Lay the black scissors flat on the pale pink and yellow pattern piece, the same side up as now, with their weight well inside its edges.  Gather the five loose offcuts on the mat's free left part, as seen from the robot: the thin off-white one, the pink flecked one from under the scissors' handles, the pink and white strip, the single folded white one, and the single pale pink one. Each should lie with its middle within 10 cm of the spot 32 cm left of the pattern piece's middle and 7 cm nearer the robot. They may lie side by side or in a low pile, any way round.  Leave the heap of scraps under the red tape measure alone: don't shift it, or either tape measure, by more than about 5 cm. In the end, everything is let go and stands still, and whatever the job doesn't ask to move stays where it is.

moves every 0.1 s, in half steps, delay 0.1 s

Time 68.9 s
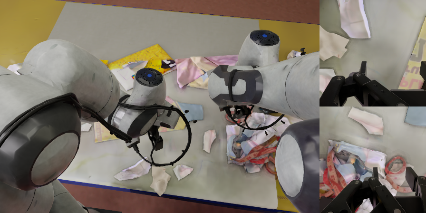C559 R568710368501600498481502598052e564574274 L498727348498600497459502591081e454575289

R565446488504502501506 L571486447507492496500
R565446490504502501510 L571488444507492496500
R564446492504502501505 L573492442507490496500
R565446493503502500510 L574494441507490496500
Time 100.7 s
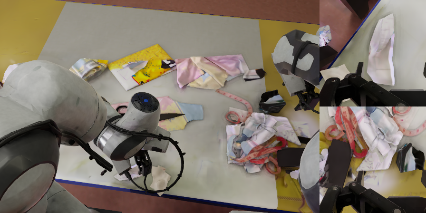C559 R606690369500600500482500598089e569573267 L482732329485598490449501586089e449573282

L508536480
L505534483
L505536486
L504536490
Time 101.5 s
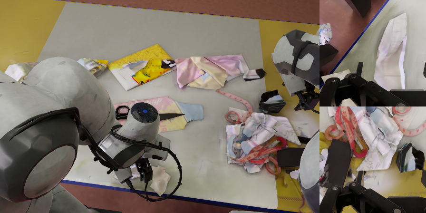C559 R606690369500600500482500598089e569573267 L482738326487599491448501586089e454574288

L501528501
L501524501
L500520503
L500516503
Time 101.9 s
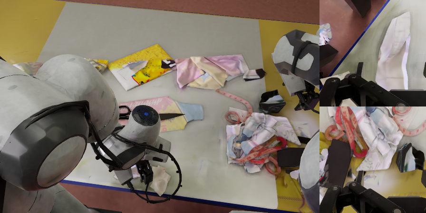C559 R606690369500600500482500598089e569573267 L483740326487599491449501586089e456575290

L500512503
L500510503
L500510503
L500508503
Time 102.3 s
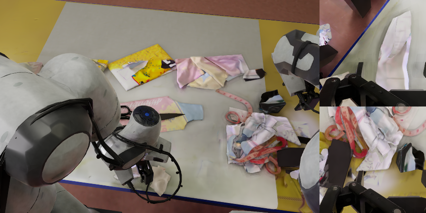C559 R606690369500600500482500598089e569573267 L483741326486599491448500586089e457576292

L499508501
L499506501
hold
hold
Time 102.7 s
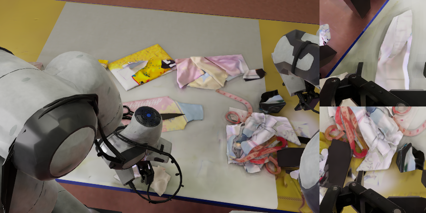C559 R606690369500600500482500598089e569573267 L483742326485598491448500585089e458576294

hold
L499496501
L500496500
L500496500
L500496500
L500496500
L500496500
L500496500500500500460
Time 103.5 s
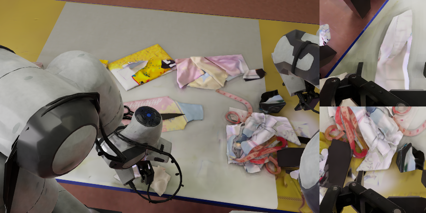C559 R606690369500600500482500598089e569573267 L483742326485598491447500585089e459576294

L500498500500500500460
L500498500500500500460
L500498500500500500460
L500500500500500500460
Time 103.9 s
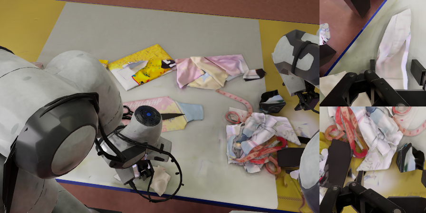C559 R606690369500600500482500598089e569573267 L483741328486599491447500585049e458576294

L500500500500500500460
L500500500500500500460
L500500500500500500460
L500484500500498500460
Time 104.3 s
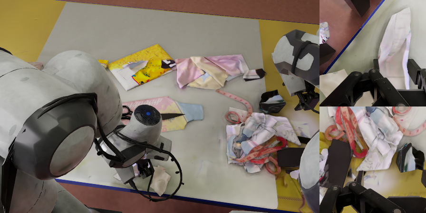C559 R606690369500600500482500598089e569573267 L483741328486599491447500585047e458576293

L500470500
L494444509500492500490
L489420514500488500490
L481414531500488500490
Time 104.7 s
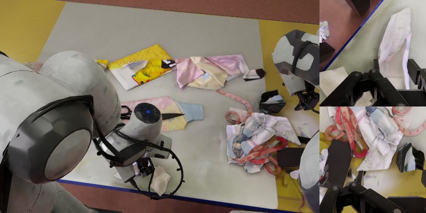C559 R606690369500600500482500598089e569573267 L483739329486599491444499583047e456575291

L472416546499488499490
L463436559497490497490
L456456566497490497490
L456472569496490499490
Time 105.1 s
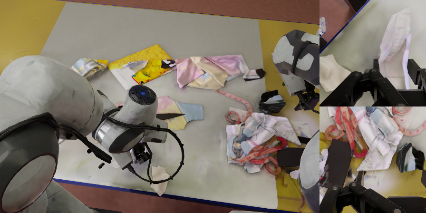C559 R606690369500600500482500598089e569573267 L479729337486599492439498579047e448573282

L454480570496490499490
L456484571494492500490
L453490574493492502490
L449496573493492502490
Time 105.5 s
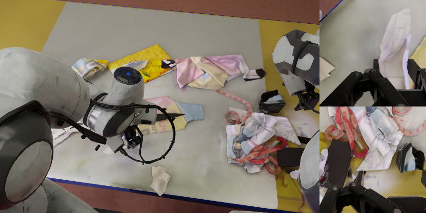C559 R606690369500600500482500598089e569573267 L472725348489599492433498575047e446573282

L445502572492492503490
L439508569492492503490
L436510566492492503490
L433512563493492504490
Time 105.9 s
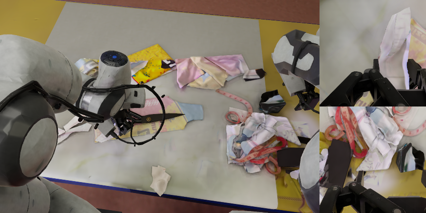C559 R606690369500600500482500598089e569573267 L464723359490599491429499570047e446574286

L430512558492494503490
L427514555492494503490
L424514552492494503490
L422516547492494503490
